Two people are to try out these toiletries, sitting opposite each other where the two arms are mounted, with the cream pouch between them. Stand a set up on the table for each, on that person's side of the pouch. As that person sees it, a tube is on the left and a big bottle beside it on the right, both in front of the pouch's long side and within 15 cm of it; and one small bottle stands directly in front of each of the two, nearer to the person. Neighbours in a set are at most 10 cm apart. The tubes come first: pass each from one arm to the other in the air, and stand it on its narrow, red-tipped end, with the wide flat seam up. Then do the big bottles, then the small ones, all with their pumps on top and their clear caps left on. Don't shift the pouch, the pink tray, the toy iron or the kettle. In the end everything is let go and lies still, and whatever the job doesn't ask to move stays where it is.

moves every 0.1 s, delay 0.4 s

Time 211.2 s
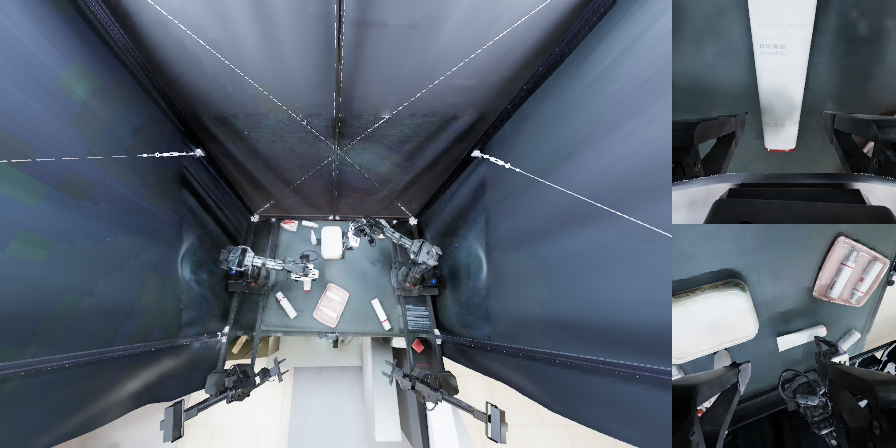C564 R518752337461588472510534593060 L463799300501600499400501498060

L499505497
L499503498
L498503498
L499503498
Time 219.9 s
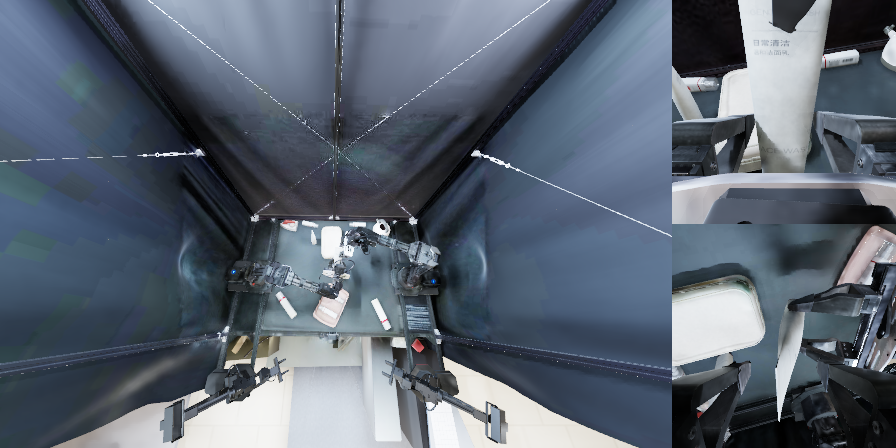C564 R512765333462591485512521597060 L509781328509534593402488514045

R499504495500498499460
R499504495500498499460
R499503497500499500472
R500503499500499500481
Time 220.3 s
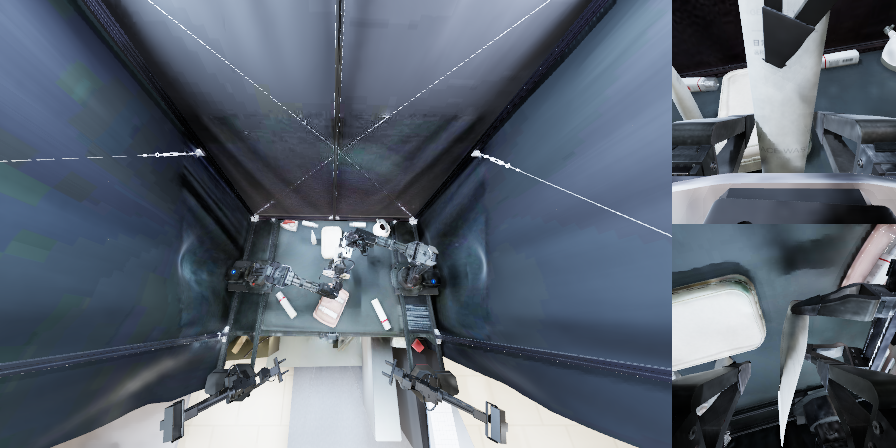C564 R511769333462591485512521597060 L509781328509534593402488514045

R500503499500499499481
R500503500500500499481
R500502499
R500502499
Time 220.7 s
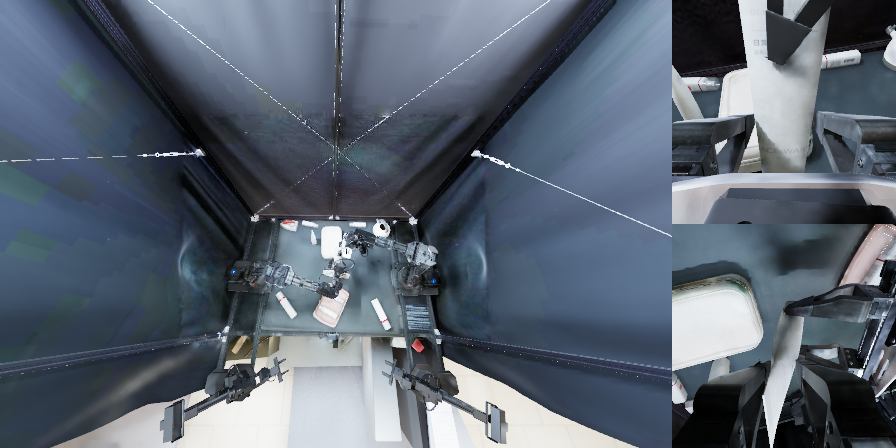C564 R510769332462591484512522597020 L509781328509534593402488514045

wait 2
L500499499500501499517
L500500499500501500517
L500499499500501500514
R499496499 L498504500
R499496499 L498503500
R499496499 L498503500
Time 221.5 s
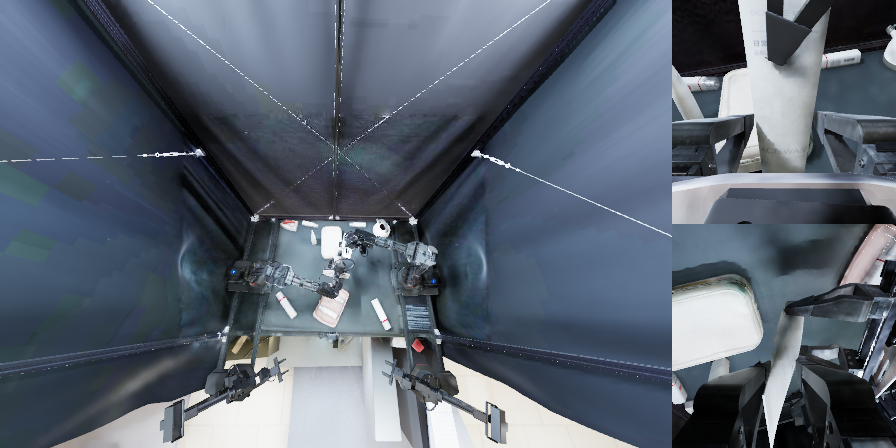C564 R510770332463592484512521597020 L510781328509534594402489514053

R499496499 L498503500
R499496499 L499502501
R499496499
R499497499 L498498494
